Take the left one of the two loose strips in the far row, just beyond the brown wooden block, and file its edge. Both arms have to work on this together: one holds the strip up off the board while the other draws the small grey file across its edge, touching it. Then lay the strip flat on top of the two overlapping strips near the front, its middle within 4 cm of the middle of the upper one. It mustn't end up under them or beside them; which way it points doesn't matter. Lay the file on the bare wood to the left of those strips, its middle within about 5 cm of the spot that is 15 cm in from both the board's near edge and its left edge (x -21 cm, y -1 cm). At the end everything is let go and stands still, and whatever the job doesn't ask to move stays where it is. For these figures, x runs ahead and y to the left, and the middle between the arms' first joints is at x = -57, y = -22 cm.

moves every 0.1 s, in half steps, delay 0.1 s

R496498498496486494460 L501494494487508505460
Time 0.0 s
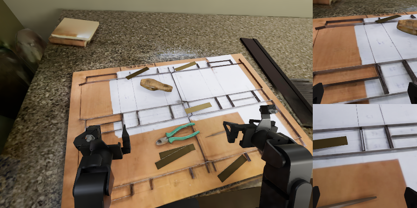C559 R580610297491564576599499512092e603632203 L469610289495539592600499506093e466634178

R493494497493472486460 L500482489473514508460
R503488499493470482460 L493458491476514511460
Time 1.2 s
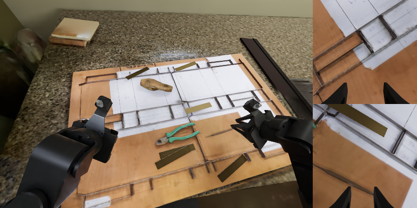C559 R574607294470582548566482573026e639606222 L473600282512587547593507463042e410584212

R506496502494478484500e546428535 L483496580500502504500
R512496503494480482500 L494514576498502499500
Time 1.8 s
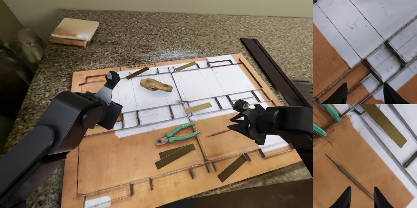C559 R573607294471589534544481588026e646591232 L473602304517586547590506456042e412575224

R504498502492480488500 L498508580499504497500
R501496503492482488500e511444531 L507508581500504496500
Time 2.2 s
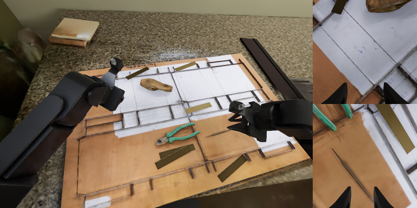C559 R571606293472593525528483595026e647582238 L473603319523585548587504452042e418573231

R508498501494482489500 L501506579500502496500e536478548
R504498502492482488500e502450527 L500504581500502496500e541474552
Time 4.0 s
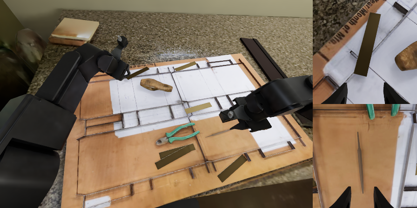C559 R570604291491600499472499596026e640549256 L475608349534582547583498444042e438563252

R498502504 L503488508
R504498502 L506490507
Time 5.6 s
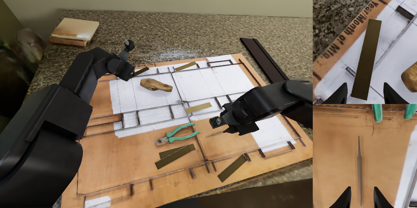C559 R570616291498600498472501596026e636549259 L479617356533581547582499443042e450561259

R493522501504498495500 L486518503
R486534492 L488520502
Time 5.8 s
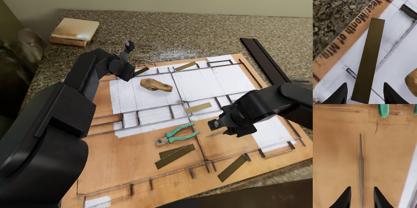C559 R569617292499600501472499596026e635549260 L477618356533581548583499444042e451561259

R487528490e484490513 L496514500
R495532487e487488510 L506510501
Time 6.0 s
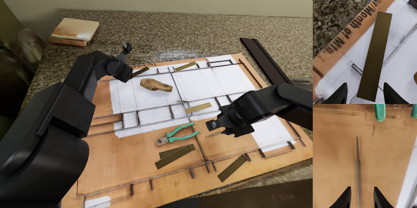C559 R567620290497600498473501596026e634549260 L477619356532582548583499445042e452561259

R504522500502496494500 L506510501
R494512504 L503512499
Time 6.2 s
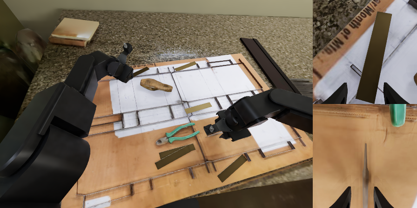C559 R569622290499600499472501596026e633548261 L477620356533581548583499444042e452561260

R493510501 L503508499
R493514497 L503512499
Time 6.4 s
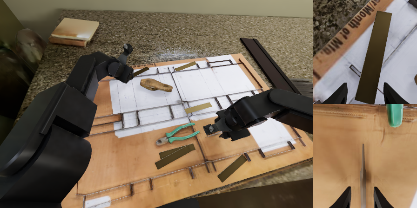C559 R568622290499600499471500596026e633548261 L477620356533582548583499444042e452561260

R494518498e491498507 L503516499
R494520498e491500507 L503516499
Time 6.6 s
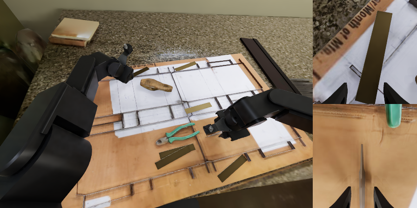C559 R568624290498600499472500596026e633548261 L477621356533581548583499444042e453561260

R501520498 L503510499
R497510503 L501506498
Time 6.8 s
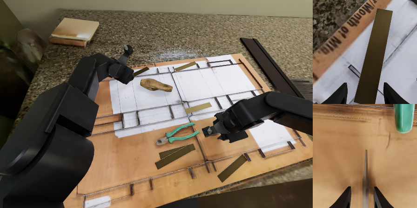C559 R568625289499600499471501596026e632548262 L477622356533582548583499444042e454561260

R497508503
R497508503
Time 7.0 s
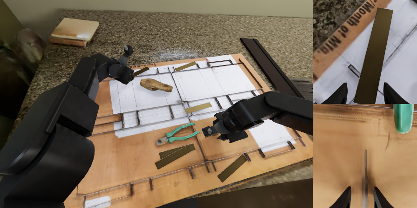C559 R568625289499600499471501596026e632548262 L477622356533582548583499444042e454561260

R497508503
R497508503
R497508503
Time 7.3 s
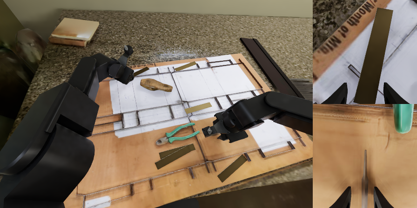C559 R568625290499600500470500596026e632548262 L477622356533582548583499444042e454561260

R497504503
R497504503
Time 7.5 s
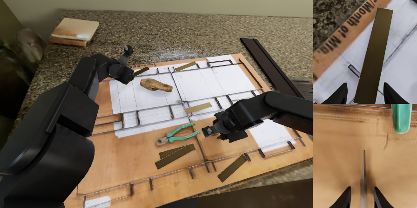C559 R568625290499600500471500596026e632548262 L478622356533582548583499444042e454561260

R497504503
R497504503
R497504503
R497504503501500498474 L500498500500500500467
R499502502501500498474 L500500500500500500467
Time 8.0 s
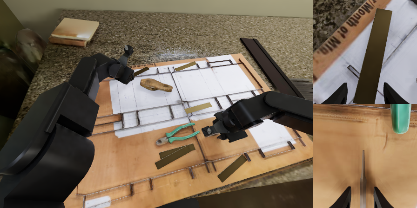C559 R567625291499600500471499596009e632548262 L478622356533582548583499444026e454561260

R499502497500500500488 L500500500500500500480
R502504496 L497500501500500500487
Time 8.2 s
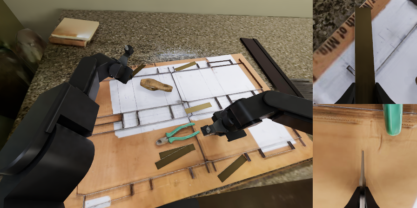C559 R567625291499600500471499596005e632548262 L478622356533582548583499444023e454561260

R502504494 L497500501500500500487
R502504494 L496502500500498500487
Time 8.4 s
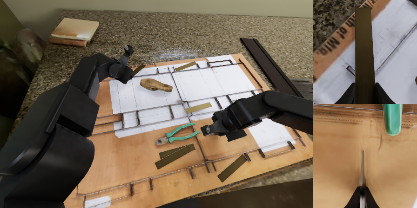C559 R567625291499600501471499596005e632548262 L478622356533582548583499444023e454561260

R500460500500504500496 L501462494504502502490
R495418502500508500496 L506420487507506503490
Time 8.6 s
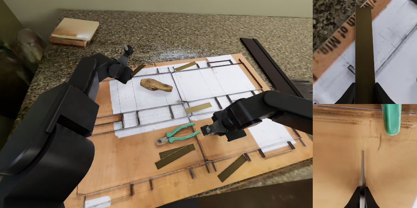C559 R568625290501600499473501596005e632547262 L478620356530583547583501445023e451561259

R478410517502520505496 L517424470521520502490
R471424538507532505496 L526462455528528506490
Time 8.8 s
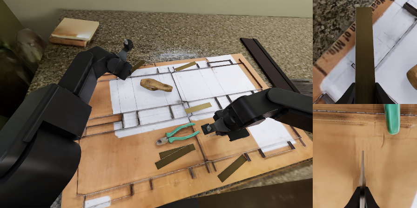C559 R566616291500600499480501598005e632544262 L477610355532580551581505442023e443562256

R467456531503534503496e476456511 L538500438527532509490
R459466530502534505496e467456516 L537510433525530508490
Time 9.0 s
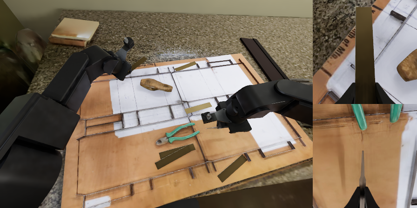C559 R564613294498600499494501600005e630540263 L480609350535575556575514435023e436565251

R459462535504534502496 L533498438527530509490
R462468534503536503496 L529498438526530511490
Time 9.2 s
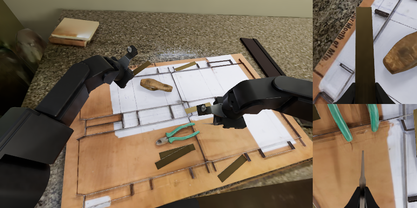C559 R560610297498600501506500600005e627537264 L482608344538571560568523430023e431567246

R462470534502536505496 L527502438526528511490
R459466535502536505496e464466513 L528506436525528508490e461530455
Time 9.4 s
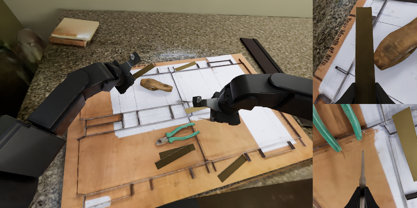C559 R557610299498600501520500598005e625536266 L484607340540566564560533428023e427569242

R457462538504536506496e459458515 L528508434525528508490e464528456
R463460541506534501496 L528504436525526507490
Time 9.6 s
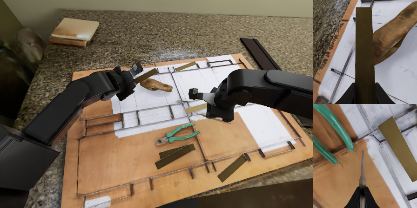C559 R553607303496600502534499594005e621534267 L487609334544562565551542425023e423571238

R463466534503536503496 L524496439527526509490
R461470531502536505496 L522498438525526508490
